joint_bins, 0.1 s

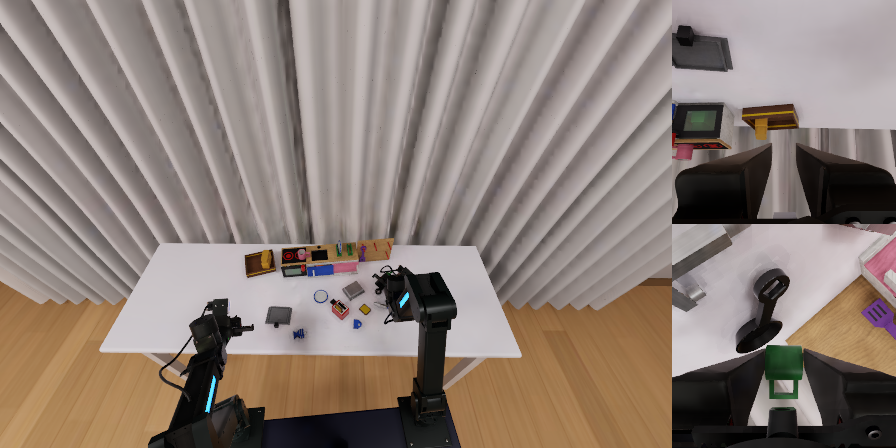R joints 2 121 40 45 6 45, 454 -243 49, 81 -5 -58, 44 71 55, 32. L joints 20 59 18 1 14 13, 285 312 154, 77 2 -64, -2 100 1, 18. Camera -112 -5 1016, 68 -4 -73, -6 -100 0

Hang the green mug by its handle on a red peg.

126 132 131 133 126 113 58 128 128 128 128 128 128 52
